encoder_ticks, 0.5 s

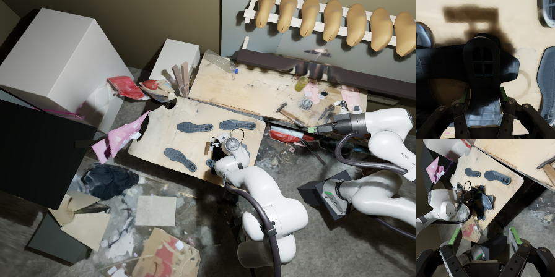R joints 14 -46 -6 -155 40 132 -3, 401 -155 392, 36 60 -72, -1 -77 -64, 86. L joints -16 19 5 -134 -11 159 -54, 531 205 44, 9 -6 -99, 82 -57 11, 55. Camera 380 416 1349, 20 -10 -98, -43 -90 0
2203,1530,1981,289,2508,3555,2010,86,1870,2266,2104,520,1922,3852,1429,55

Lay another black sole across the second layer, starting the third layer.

2203,1530,1981,289,2508,3555,2010,85,1895,2269,2079,517,1883,3864,1467,21
